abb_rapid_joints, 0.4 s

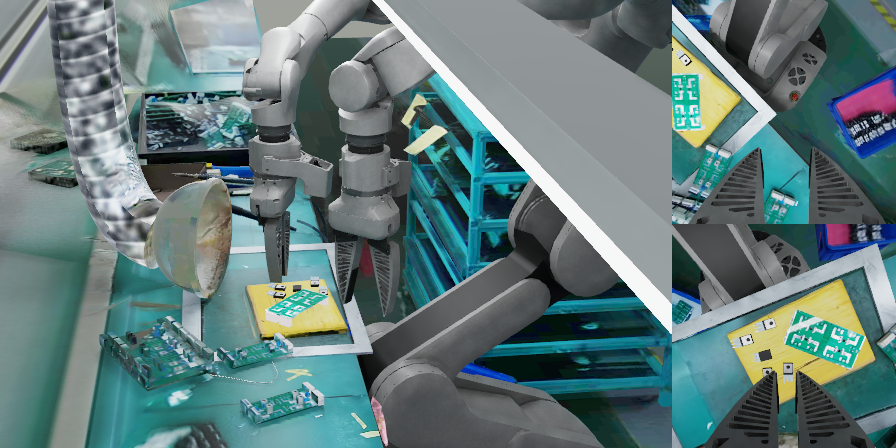R joints 12 0 -129 -45 26 20 67, 578 -4 61, 0 0 -100, 54 84 0, 23. L joints -38 40 147 -86 -16 -26 -57, 516 266 117, -2 -1 -100, -59 81 0, 63. Camera 1037 1665 815, -30 -88 -36, -95 32 0
T_ROB_R: MoveAbsJ [11.9,-0.3,-128.8,-45.3,25.8,19.6,67.2], vmax, fine, tool0;
T_ROB_R: g_MoveTo 23.3;
T_ROB_L: MoveAbsJ [-37.9,40.3,147.3,-86.2,-15.8,-25.7,-57.4], vmax, fine, tool0;
T_ROB_L: g_MoveTo 62.8;

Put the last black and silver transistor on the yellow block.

T_ROB_R: MoveAbsJ [18.2,-4.5,-128.2,-52.2,27.6,18.7,69.2], vmax, fine, tool0;
T_ROB_R: g_MoveTo 23.1;
T_ROB_L: g_MoveTo 64.0;
